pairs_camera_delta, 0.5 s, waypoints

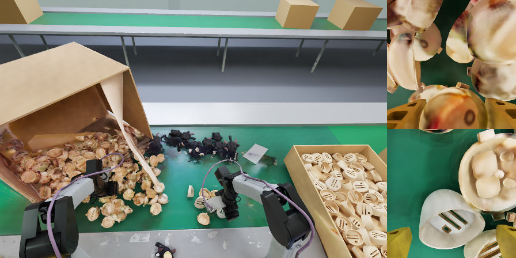R 143 372 868, -9 74 67, -35 -65 67, 76. L -404 294 880, -10 42 90, 98 -13 16, 50. Camera 907, 3 -70 -72

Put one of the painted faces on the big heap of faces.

R: position x=-2 y=+7 z=+6 rotation rx=-1.3 ry=-0.4 rz=+0.3 grip=+1 | L: position x=+2 y=+19 z=+5 rotation rx=-2.3 ry=+0.3 rz=-0.4 grip=-28
